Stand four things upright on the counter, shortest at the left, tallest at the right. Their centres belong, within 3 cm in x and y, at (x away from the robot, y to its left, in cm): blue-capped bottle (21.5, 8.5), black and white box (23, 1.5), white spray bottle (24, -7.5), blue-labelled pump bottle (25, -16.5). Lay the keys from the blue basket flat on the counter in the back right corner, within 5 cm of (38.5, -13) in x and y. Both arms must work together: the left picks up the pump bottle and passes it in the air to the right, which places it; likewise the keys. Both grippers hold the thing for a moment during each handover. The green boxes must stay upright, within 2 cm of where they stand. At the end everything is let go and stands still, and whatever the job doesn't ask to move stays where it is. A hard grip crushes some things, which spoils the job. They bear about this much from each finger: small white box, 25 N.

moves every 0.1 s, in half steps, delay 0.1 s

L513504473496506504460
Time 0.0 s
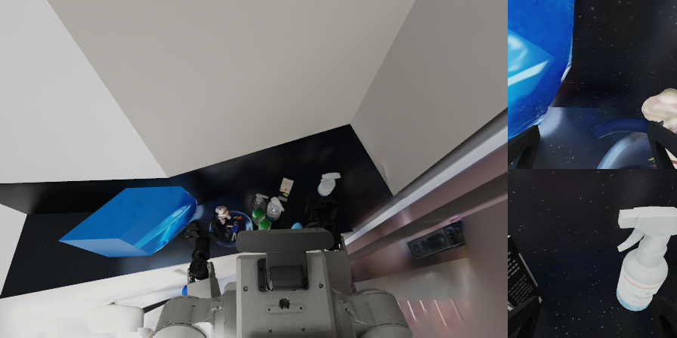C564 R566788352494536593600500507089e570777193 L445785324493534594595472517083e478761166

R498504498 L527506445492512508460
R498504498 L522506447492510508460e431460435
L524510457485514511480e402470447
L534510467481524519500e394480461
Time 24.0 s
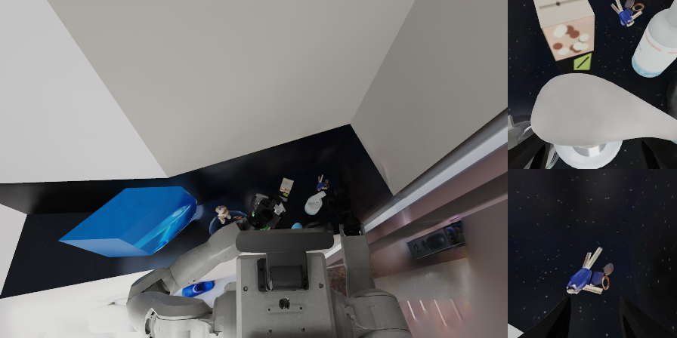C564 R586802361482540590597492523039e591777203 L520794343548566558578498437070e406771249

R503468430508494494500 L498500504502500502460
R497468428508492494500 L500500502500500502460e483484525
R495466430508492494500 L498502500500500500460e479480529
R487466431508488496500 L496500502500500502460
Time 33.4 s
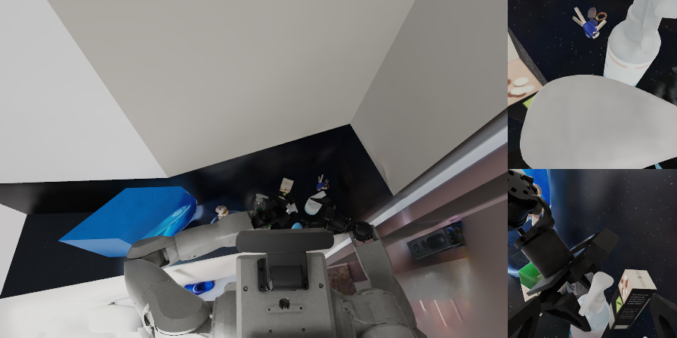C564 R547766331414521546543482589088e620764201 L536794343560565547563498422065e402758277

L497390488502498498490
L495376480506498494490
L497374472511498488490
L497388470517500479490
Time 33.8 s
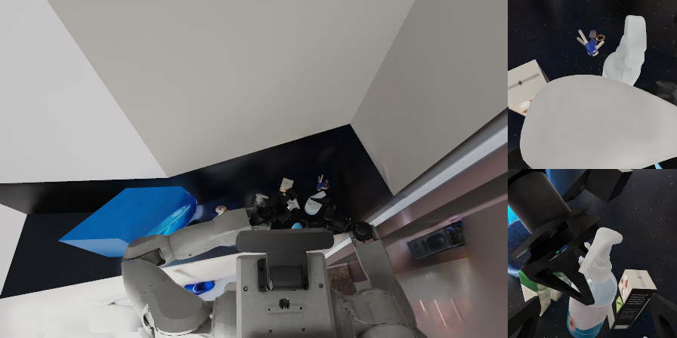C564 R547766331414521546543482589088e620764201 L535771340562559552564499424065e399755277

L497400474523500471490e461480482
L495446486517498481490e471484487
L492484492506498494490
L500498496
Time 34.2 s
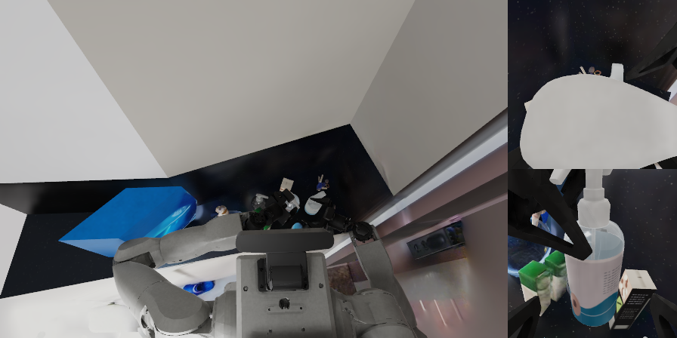C564 R547766331414521546543482589088e620764201 L534762337567548556565499424065e395753276

L502494500
L502492500
L502492500
L502494500
L502494498
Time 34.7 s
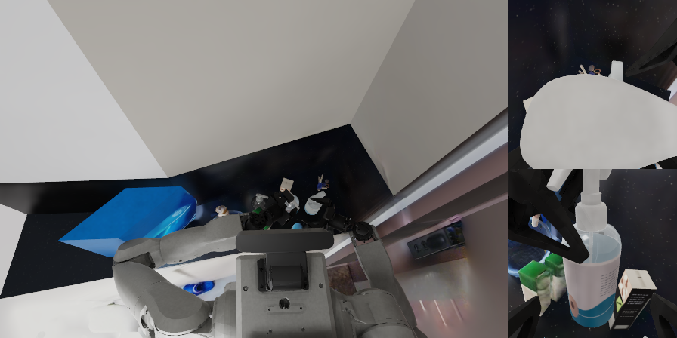C564 R547766331414521546543482589088e620764201 L534762337567548557565499424065e395753276

L502496498
hold
hold
hold
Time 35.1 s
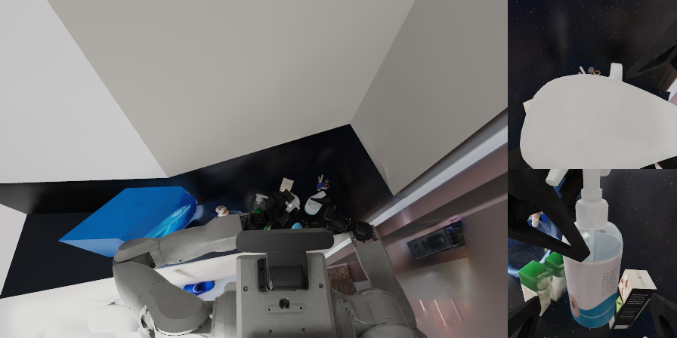C564 R547766331414521546543482589088e620765202 L534761337567547557565499424065e395753276

hold
R477512511500496498500
R459522520498494498500
R455522528
R471514529502498498500
R485508519
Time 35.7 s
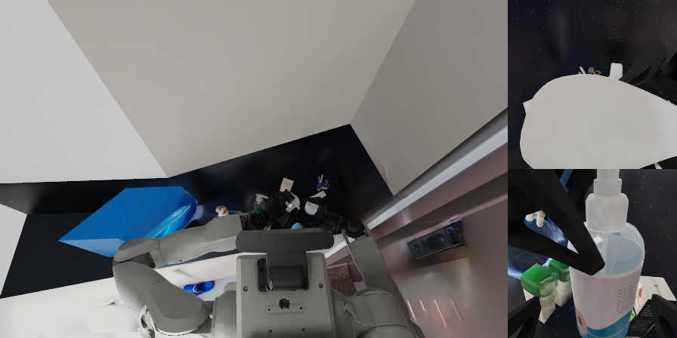C564 R540770333412523542539483591088e619767206 L534761337567547557565499424065e395753276

R483506515
R481504513
R481508513
R485502513
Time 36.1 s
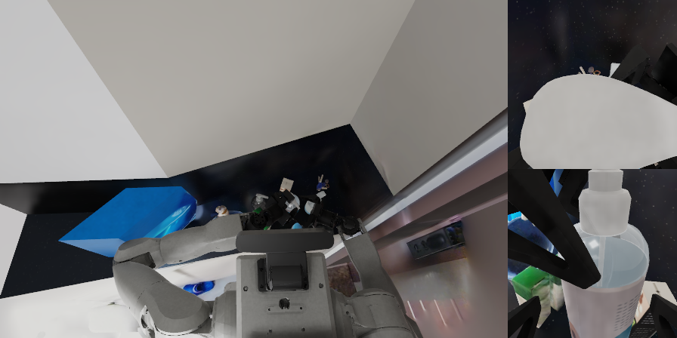C564 R536771335412523541538483591088e618769209 L534761337567547557565499424065e395753276

R487504513
R487504511
R485504511500500500500
R489504512
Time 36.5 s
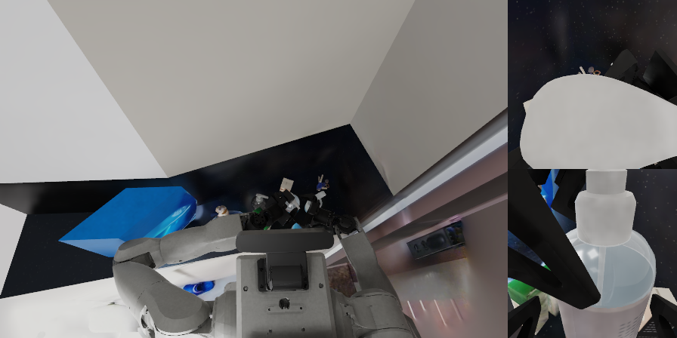C564 R533772336412523541538483591088e616770211 L534761337567547557565499424065e395753276

R494502510500500500460
R500500506500500500460
R500500504500500500460
R498502500500500500460
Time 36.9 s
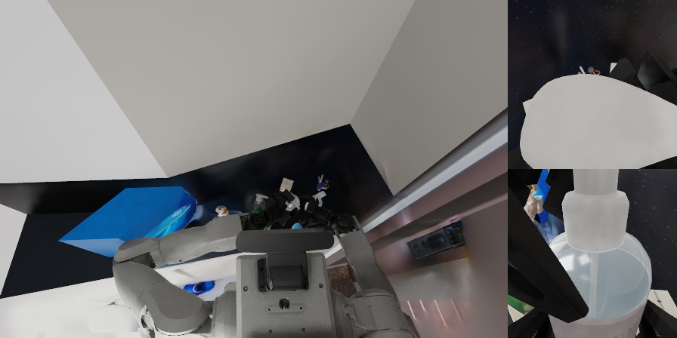C564 R533772338412523542539482590064e616771212 L534761337567547557565499424065e395753276

R498502500500500500460
R498500500500500500460
hold
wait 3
L500500500500500500514
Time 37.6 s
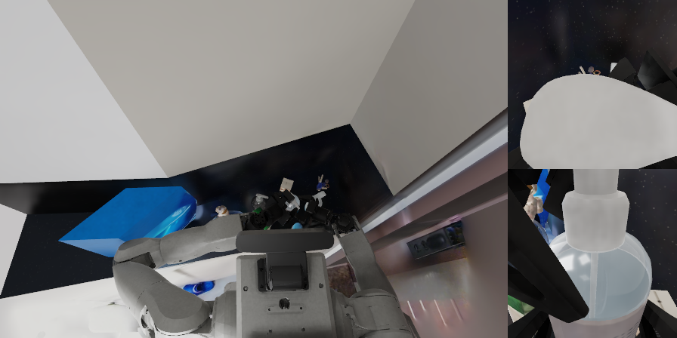C564 R533772338412523542539482590064e615771212 L534761337567547557565499424065e395753276

L500500500500500500514
L500500500500500500514
R502496502 L500506496
R502496502 L500506496
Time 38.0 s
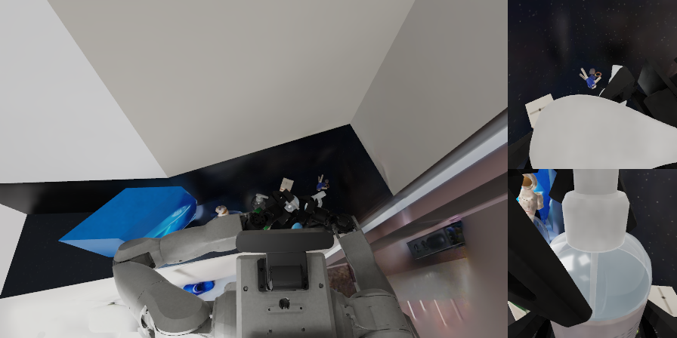C564 R533774338412524542539483591064e615771212 L534761338567546558565499424077e395753276

R500496500 L500504498
R500496500
L490496492
L481490483
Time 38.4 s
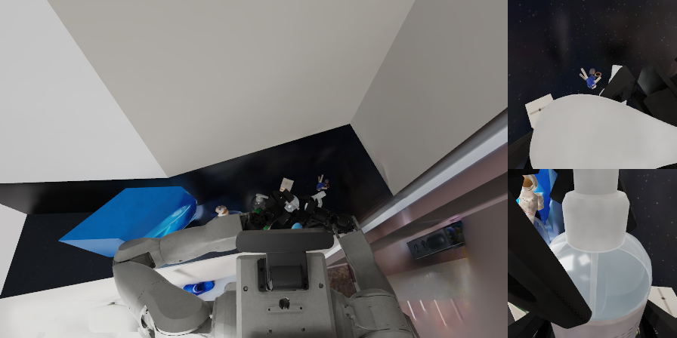C564 R533773337412524542538483591064e615771211 L534760337567546557565499424077e394753275

R516494491498508504490 L473482475
R533488483496518508490 L463484478
R549488470491528512490 L465494484498494504500
R552498460487530513490 L466504492496490504500
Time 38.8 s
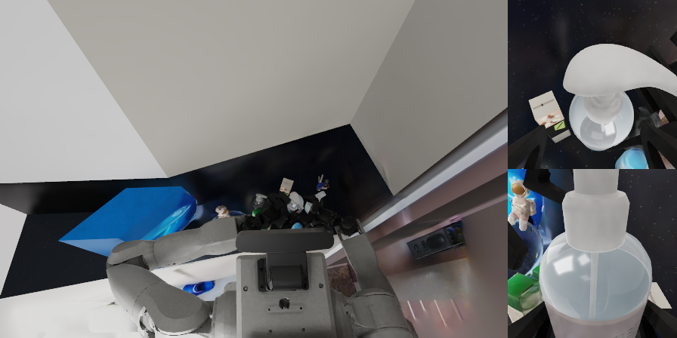C564 R539770336416520551549486586064e613769204 L529756333567546558566499425077e391751273

R560502461487534513490 L479524513494486504500
R566504467489536514490 L493540526492482506500
R567512471491538512490 L500548538492480506500
R567518477493538512490 L506546538492480504500
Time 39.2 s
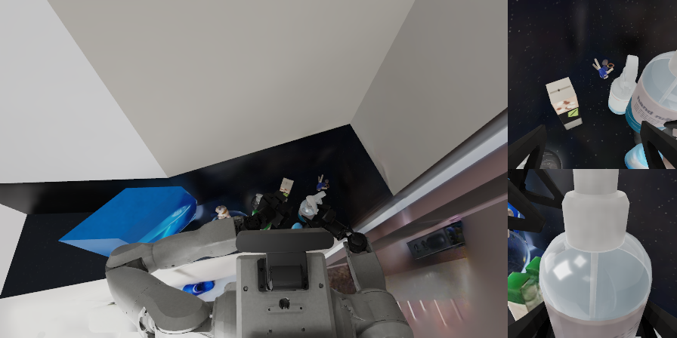C564 R552770330429517568569496572064e606765187 L526762338558551564574499433077e392753271

R541514486496522508490 L505530522494488502500
R538520494496520504490 L503528522496490504500
R554526504498528502490 L503532526494486504500
R552526504498526502490e441502473 L499532528496486504500e533530489
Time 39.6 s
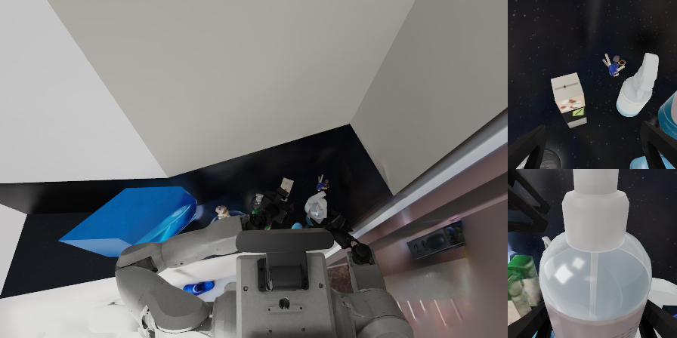C564 R562772330442515580581499558064e597763178 L526767344550554568581499441077e398758272

R546538502498524502490e437508481 L507532522494488502500e537534486
R549544512498526502490 L505536520494488504500
R549536516500526502490 L503538522494488504500
R549540522500526498490 L503534526494488504494
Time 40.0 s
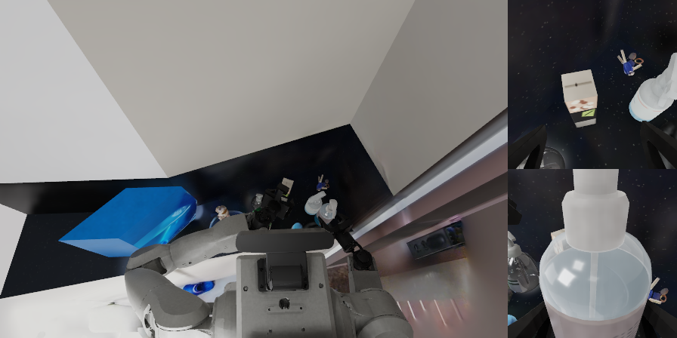C564 R572781331457517589590502544064e587764175 L527773348544557570585499448077e405764270

R547540530502526498490 L503532530494484504494e545532486
R545542532502526500490e443526523 L505532528496486504500e549536482
R540544536502526500490e443530531 L511536521496490502500
R538544544502528500490 L513540519494494502500
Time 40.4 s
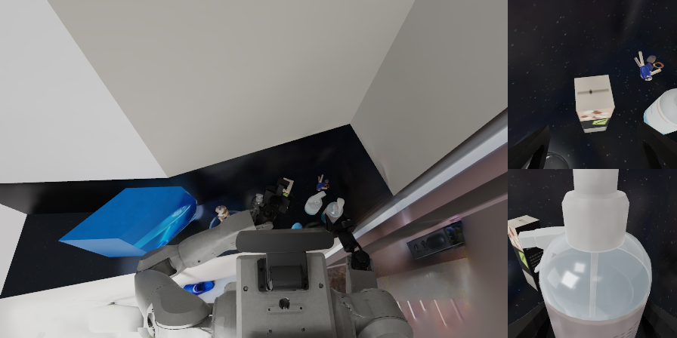C564 R583790337476516596597500524064e577769179 L528778354536560572590499456072e413768270

R532546546500524500490 L509534528496494502500
R526544549500524498490 L503520518e525516489
R520542547502522498490 L502506508e519516483
R512536543502520500490e486522539
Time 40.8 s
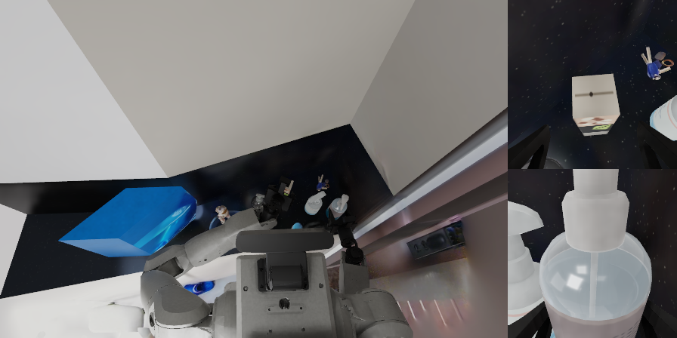C564 R589799345492517598600500509064e571773185 L527780359533560573591500459072e416770269

R505520528502512500490e507512522 L505510488
R503516522500506498490 L502506494
R511516521502506496490
R509518522500508498490 Le509510486
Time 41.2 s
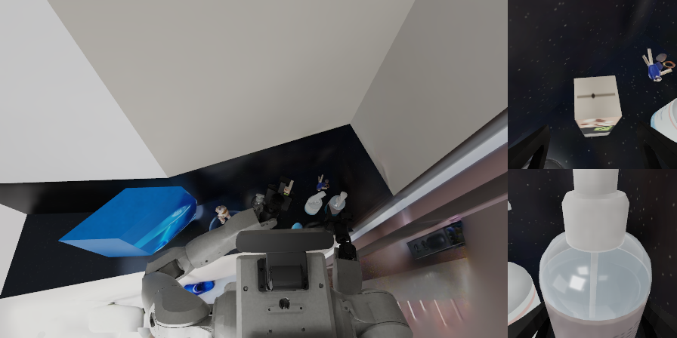C564 R589804349498516599600501502064e569775190 L528782358533561572591499459072e418772267

R503514520500508498490 Le511512484
R501508514e518504511 L502504496
R498512510e526502505
R500512508 L498498504
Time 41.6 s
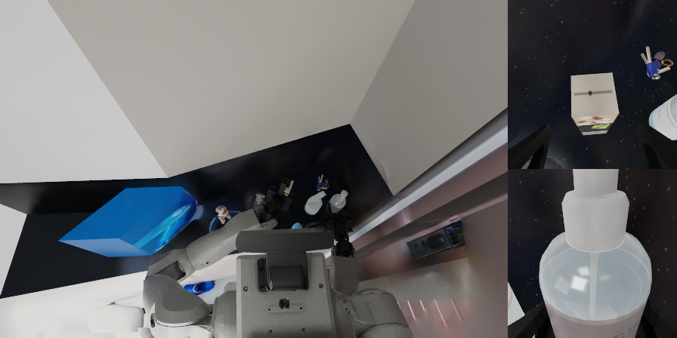C564 R589806352502517599600501498064e569777192 L528782357533561572591499458072e419772266

R510512504502502498490 L498498504
R504512506
R500510506e512502507 Le509508486
R500510504e514500503 Le509508486
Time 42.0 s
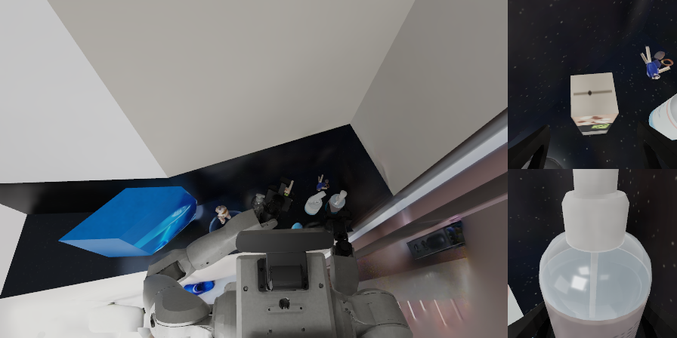C564 R590808352504515599600501496064e571777193 L528782358533561572591499458072e419773266

R500506502 L500504496
R502506502 L502504496
R500506502
R500506500
